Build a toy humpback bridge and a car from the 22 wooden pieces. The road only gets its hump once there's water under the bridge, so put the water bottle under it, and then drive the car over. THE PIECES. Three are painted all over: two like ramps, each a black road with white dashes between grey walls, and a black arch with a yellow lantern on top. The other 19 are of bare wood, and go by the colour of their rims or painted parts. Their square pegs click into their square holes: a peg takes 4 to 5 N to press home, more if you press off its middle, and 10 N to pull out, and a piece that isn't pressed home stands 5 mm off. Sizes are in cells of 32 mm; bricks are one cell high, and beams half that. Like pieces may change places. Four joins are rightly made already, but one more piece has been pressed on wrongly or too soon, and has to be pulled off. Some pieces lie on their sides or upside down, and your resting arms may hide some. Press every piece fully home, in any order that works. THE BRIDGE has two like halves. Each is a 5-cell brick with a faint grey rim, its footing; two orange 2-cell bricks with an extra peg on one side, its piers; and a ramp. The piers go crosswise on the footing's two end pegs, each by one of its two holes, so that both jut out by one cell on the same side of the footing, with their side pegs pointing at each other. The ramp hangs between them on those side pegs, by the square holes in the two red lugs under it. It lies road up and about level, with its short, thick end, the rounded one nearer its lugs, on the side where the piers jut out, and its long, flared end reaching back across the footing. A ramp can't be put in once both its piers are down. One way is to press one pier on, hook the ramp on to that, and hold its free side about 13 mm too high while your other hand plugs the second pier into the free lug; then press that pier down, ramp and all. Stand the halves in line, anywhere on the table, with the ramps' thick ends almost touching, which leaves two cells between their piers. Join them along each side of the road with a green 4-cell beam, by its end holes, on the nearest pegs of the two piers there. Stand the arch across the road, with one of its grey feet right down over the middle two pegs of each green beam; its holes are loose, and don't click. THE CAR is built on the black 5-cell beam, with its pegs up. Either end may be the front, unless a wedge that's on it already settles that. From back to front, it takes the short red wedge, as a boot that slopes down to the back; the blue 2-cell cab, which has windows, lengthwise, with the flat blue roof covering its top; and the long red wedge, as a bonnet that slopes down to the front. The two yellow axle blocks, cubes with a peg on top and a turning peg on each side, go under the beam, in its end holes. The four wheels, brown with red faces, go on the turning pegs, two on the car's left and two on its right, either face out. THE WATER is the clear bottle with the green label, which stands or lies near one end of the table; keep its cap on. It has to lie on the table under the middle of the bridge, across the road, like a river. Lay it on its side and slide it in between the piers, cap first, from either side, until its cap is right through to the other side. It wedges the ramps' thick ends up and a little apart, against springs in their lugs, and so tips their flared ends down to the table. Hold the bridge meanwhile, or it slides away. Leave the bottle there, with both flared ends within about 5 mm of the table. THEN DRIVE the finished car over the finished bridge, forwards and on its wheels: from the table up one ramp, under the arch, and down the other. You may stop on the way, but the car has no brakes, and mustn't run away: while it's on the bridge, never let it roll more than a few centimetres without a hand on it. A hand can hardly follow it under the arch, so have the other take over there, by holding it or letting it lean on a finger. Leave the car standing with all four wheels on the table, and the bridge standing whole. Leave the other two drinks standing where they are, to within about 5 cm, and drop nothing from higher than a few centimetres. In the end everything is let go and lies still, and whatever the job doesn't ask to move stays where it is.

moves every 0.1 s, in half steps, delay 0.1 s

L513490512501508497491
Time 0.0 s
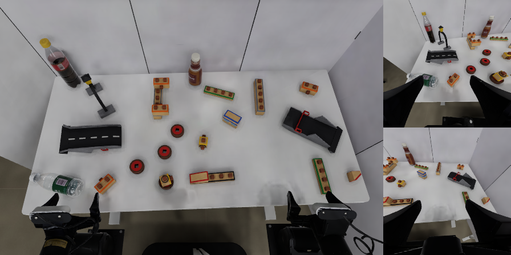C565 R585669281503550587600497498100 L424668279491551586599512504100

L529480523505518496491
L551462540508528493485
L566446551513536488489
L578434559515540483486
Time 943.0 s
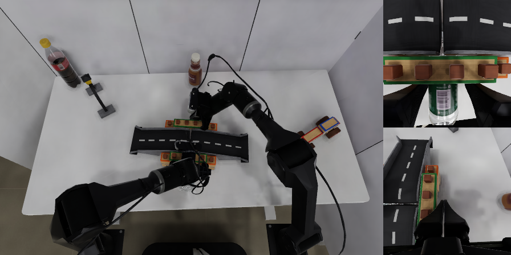C565 R503699355442582504508501600000 L501706308503596529600499491076

L468436459496500506500
L450428441494500507500
L433446432494500507500
L421468428493500509500
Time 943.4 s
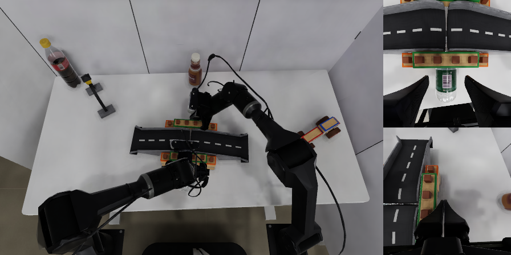C565 R503699355442582504508501600000 L498694304505595530600497491076

L417486428494498511500
L422496424495502509481
L426500420498504505481
L441504434500504504490
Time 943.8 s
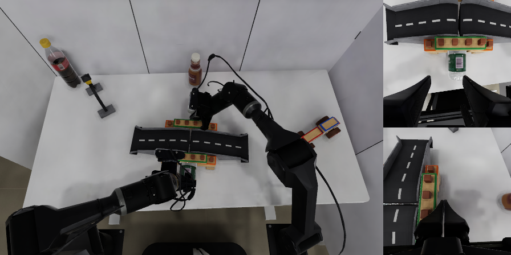C565 R503699355442582504508501600000 L488688294506595530599497489063

L466508432504510498480
L487510425510518492480
L510518429513522488471
L528522441511522485479
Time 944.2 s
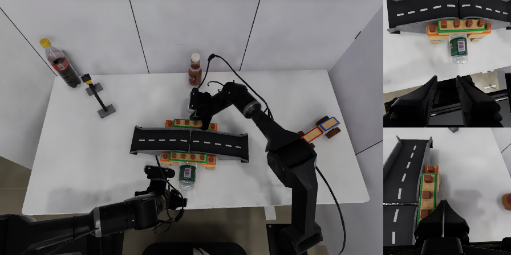C565 R503699355442582504508501600000 L484687282513594533598493481034

L546536475509516490471
L554546500505508496480
L548550513503504501494
L533558517
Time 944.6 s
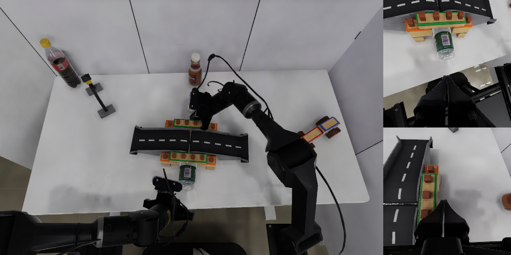C565 R503699355442582504508501600000 L493691278524590536595486472000

L518554518
L508552519
L499550513499500507500
L492542507499500509500
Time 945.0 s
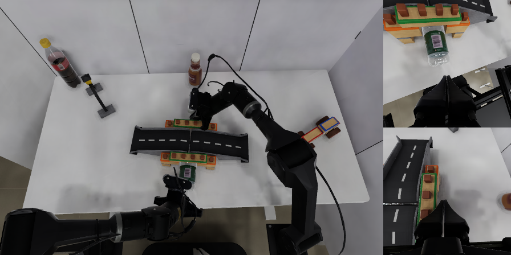C565 R503699355442582504508501600000 L499697281526590536594484471000

L489540505499498509500
L484538504499498509500
L483538505497498508500
L483538505497498508500
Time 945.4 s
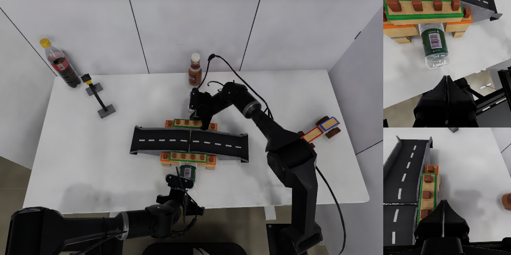C565 R503699355442582504508501600000 L499700283526590536595484471000

L484538504499500509500
L484538502499500509500
L483532500499500509500
L482526499499498509500
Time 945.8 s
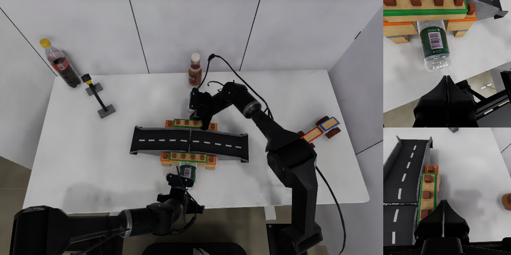C565 R503699355442582504508501600000 L500703284526590536594484471000

L482522499499498509500
L482520499499498509500
L481520497497498510500
L481520497497498510500
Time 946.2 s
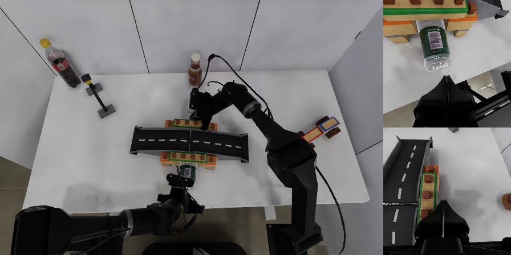C565 R503699355442582504508501600000 L500703284526590536595484471000

L481520497497498510500
L481520497497498508500
L481520497497498508500
L481520497499498507500
L483520494497500510500
L483520494497498510500
L481520497499498509500
L481520497497498510500
L472528494497498510500
L465536493499500509500
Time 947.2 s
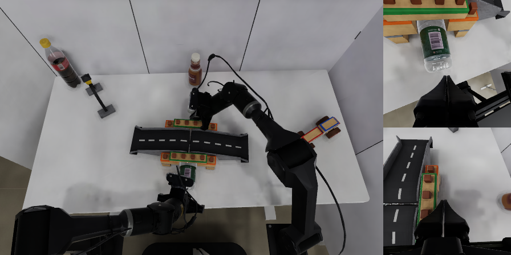C565 R503699355442582504508501600000 L499704284526590536595484472000

L460542492499498507500
L467532494499498507500
L477520496498498505500
L481512497
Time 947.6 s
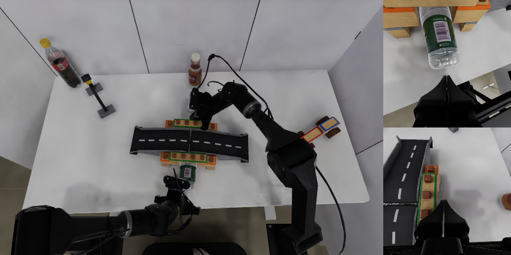C565 R503699355442582504508501600000 L497707283524590536595486471000

L487508499500500506500
L491504499499500507500
L493500499499500507500
L496498500499498507500
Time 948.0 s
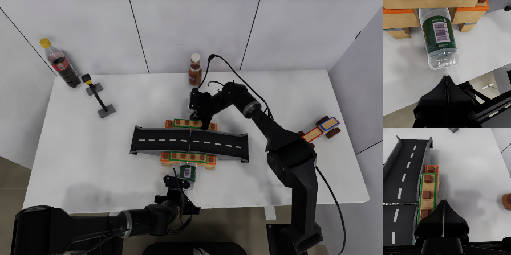C565 R503699355442582504508501600000 L497707283525590535594485470000

L496498500499498507500
L492500501499496509500
L489506500499496509500
L484510498499496509500
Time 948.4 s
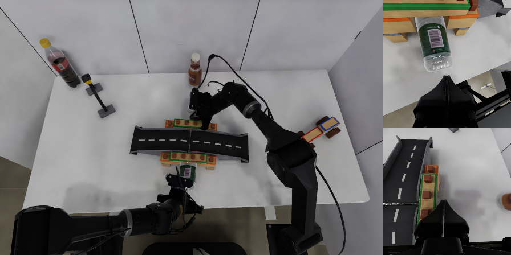C565 R503699355442582504508501600000 L499704284527590536594484471000

L483514496497498510500
L483514496497498510500
L483514496497498510500
L481514497497498510500
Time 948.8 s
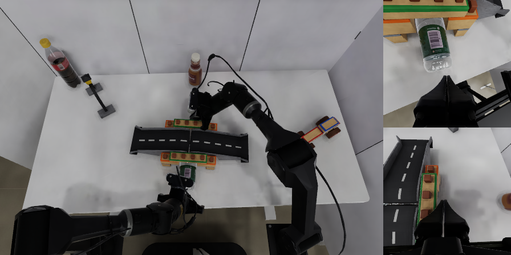C565 R503699355442582504508501600000 L500704284527590535594483471000

L482514499500498511500
L482514499499498509500
L482514499499496509500
L482514499499498509500
L482514499499498509500
L484514498499498509500
L484514498499498509500
R501500497 L482516509501490513500
R500500496 L481518523502484516500
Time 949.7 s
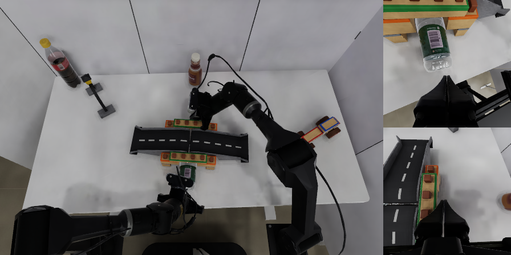C565 R503699355442582504508501600000 L500704284526590535594484471000

R500500496 L481516532504478520500
R500500496 L480514536506476521500
R500500496 L480510541507476523500
R500502496 L479508543507476523500
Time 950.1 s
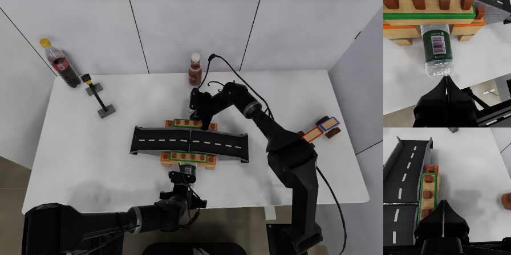C565 R503698355442582505508500600000 L500705288518590539597489479000

L477506548507476523500
L475506551507476523500
R498502496 L475504551509482518500
R498502496 L475504549512488513500
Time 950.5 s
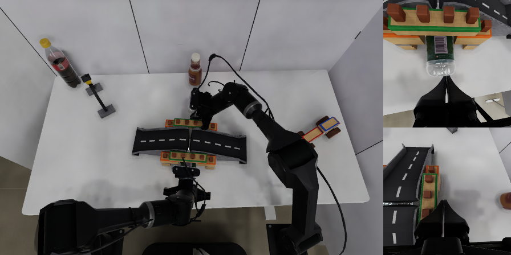C565 R503698355442581505509500600000 L501705293509590542599496489000

R498504496 L477504548513492512500
R498504494 L477504548515494511500
R498504494 L480504547515496509500
R498504494 L482504546514496507500
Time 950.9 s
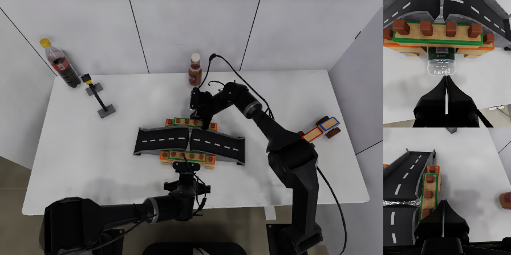C565 R503698356442581506509499600000 L500705299506588547600498491000

R500504494 L481504544517496510500
R496504491 L482502546521496513500
R495504489 L482502546527498519500
R495506489 L483500548533496523500
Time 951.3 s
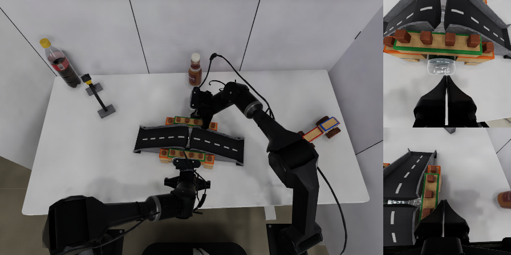C565 R504698356442581507510499599000 L500705304504584554600500492000

R495506489496496500500 L482500546535496529500
R495506489496496500500 L482498546536494531500
R495506487496496500500 L482496546535492533500
R495506487496496500500 L482492546535492533500
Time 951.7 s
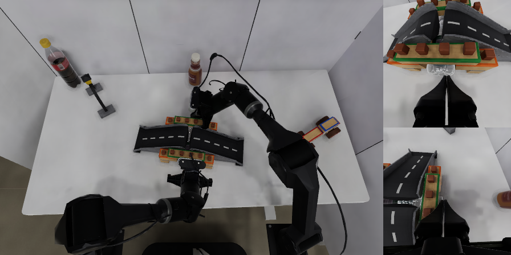C565 R504698356442581507510499599000 L501706309496575566599513492000

R495506487496496500500 L479492534526492526500
R497508486496496500500 L479492524518494517500
R497508488496496500500 L480496510508494510500
R497508486496494500500 L482502503506496509500
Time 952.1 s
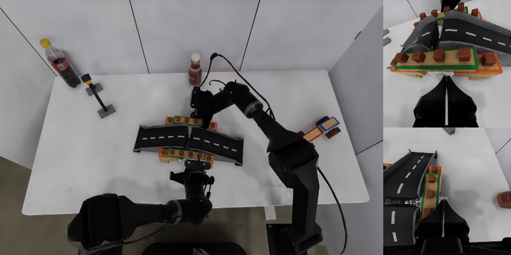C565 R504697356442581507510499599000 L501706312489567573597522494000

R498504494495496498500 L485504500504496509500
R499502503495496498500 L484504498504496509500
R500500506495496498500 L483506496504498509500
R501498513 L483506496503498507500
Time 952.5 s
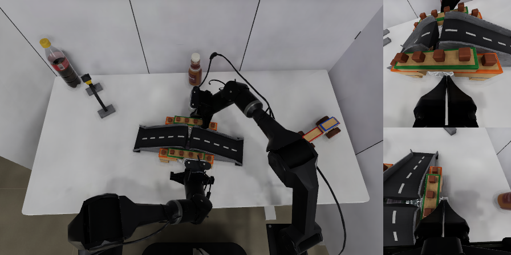C565 R503697356441581505508500600000 L501706312489567573597522494000

R502498516 L484506498503496507500
R505498522 L483506496503496507500
R506498521 L483506496504496509500
R509502518 L481506497504496509500
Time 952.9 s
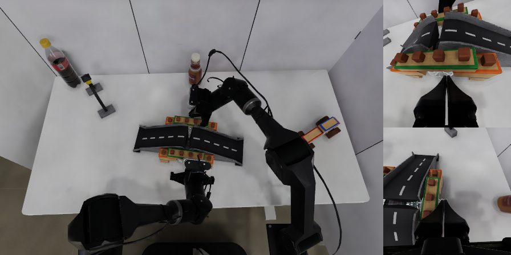C565 R502696357441581503507501600000 L501706312489567573597522494000

R508504514 L482506499502496510500
R508506510 L482504499503496507500
R508506510 L482504499504498509500
R508506510 L482504499504496509500
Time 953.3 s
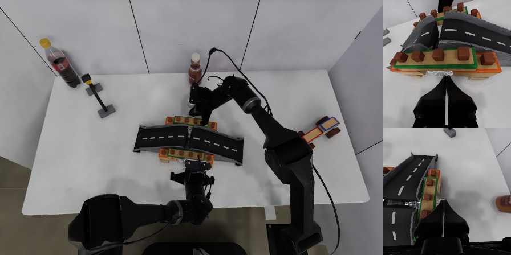C565 R502696358441581503507502600000 L501706312489567573597522494000

R508504510 L482504499503496507500
R507506508 L482506499503496507500
R507504508 L482506499503496507500
R506506510 L482504499502496510500
R508506510 L482504499502498510500
R507504508 L482506499502498510500
R508504510 L482506499503496507500
R508504510 L482504499503496507500
R508508503501506497500 L470494521507502508500
R506512500501508497500 L460486540510508509500
R506512498501508497500 L459484543510508509500
R506510498504512498500 L464486534510502509500
R505512491502512499500 L472492520507500508500
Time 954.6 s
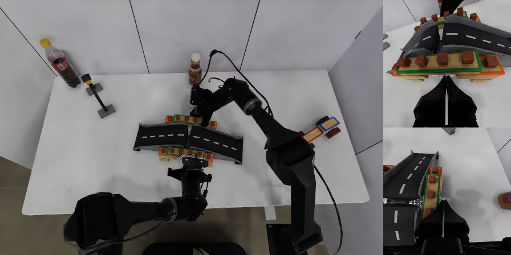C565 R503697358441581505511502599000 L499705315493566575597522490000

R502512488499508498500 L478500505503498507500
R497510488 L480508493501500508500
R498506496 L480512489499500509500
R501504502 L481514486497500508500
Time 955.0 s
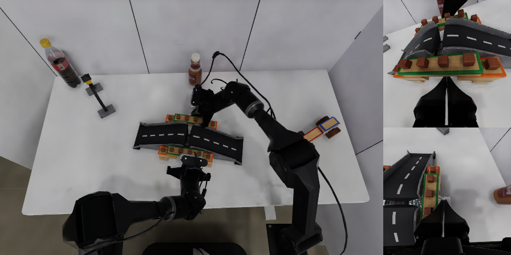C565 R504697358442581510516499599000 L499705316493565576597523489000

R500502506 L482514483497500508500
R502500510 L485514484499500507500
R504498516 L484512487499498507500
R504498520 L483510490499498507500
